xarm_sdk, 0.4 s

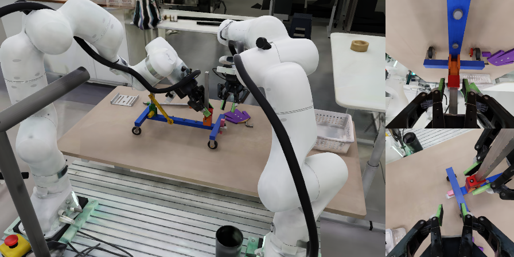R 464 -116 127, -59 12 -80, 28 96 -6, 38. L 421 -46 128, 0 -64 -77, 100 -1 0, 37. Camera -731 -326 829, 80 24 -55, 29 -96 0
right.set_servo_cartesian([463.6, -116.2, 126.6, -175.5, -36.6, 161.2])
right.set_gripper_position(395)
left.set_servo_cartesian([420.8, -46.1, 127.6, 179.9, 40.1, 89.5])
left.set_gripper_position(380)

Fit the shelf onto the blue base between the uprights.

right.set_servo_cartesian([473.5, -100.5, 113.8, -177.8, -41.5, 170.7])
right.set_gripper_position(398)
left.set_servo_cartesian([420.7, -46.1, 127.6, 179.8, 40.1, 89.4])
left.set_gripper_position(374)
